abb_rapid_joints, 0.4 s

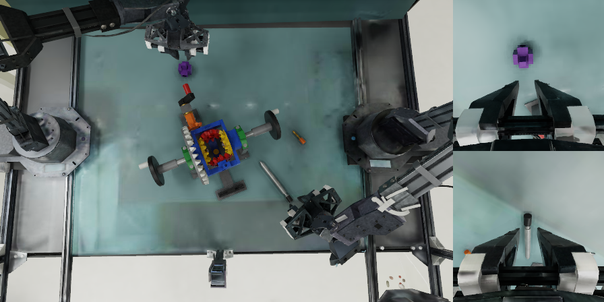R joints 46 5 33 -18 55 -70, -188 -212 57, 21 15 -97, -60 80 0, 26. L joints 30 18 1 1 71 -55, 216 94 112, 0 0 -100, -11 -99 0, 22. Camera -161 -10 797, 16 -2 -99, -2 -100 2
T_ROB_R: MoveAbsJ [45.6,5.4,33.1,-18.2,55.2,-69.6], vmax, fine, tool0;
T_ROB_R: g_MoveTo 25.6;
T_ROB_L: MoveAbsJ [29.8,18.0,1.1,0.7,70.6,-54.6], vmax, fine, tool0;
T_ROB_L: g_MoveTo 21.9;

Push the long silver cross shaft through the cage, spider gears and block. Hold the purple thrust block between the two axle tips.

T_ROB_R: g_MoveTo 26.6;
T_ROB_L: MoveAbsJ [30.6,19.9,1.9,1.3,68.9,-55.7], vmax, fine, tool0;
T_ROB_L: g_MoveTo 23.1;
